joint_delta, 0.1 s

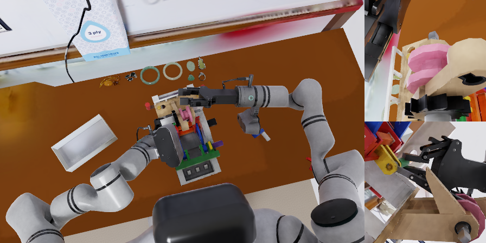R joints 22 102 -89 -57 -49 -84 303, 358 -55 281, 19 98 9, -69 7 72, 52. L joints -34 -105 126 126 155 82 -165, 321 -3 155, 47 -45 -76, -87 -9 -48, 11. Camera 118 7 975, 25 -6 -97, -22 -97 0

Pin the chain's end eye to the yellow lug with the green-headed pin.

R500500500500500500500499 L492491502493504500499489
